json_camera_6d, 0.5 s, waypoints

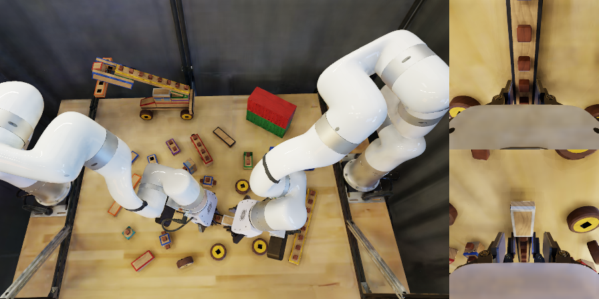R 21 223 919, -47 25 85, -28 86 -42, 50. L -38 227 970, 27 49 83, 27 -86 42, 31. Camera 988, -2 -44 -90
{"right": {"position": [0.021, 0.223, 0.919], "rotation": [0.837, 0.435, 0.333, -0.284, 0.864, -0.416], "gripper": 0.050}, "left": {"position": [-0.038, 0.227, 0.970], "rotation": [-0.923, -0.115, 0.367, 0.275, -0.865, 0.420], "gripper": 0.031}}

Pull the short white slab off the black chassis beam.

{"right": {"position": [0.006, 0.230, 0.943], "rotation": [0.836, 0.435, 0.333, -0.284, 0.864, -0.416], "gripper": 0.049}, "left": {"position": [-0.039, 0.227, 0.970], "rotation": [-0.923, -0.115, 0.367, 0.274, -0.865, 0.420], "gripper": 0.019}}
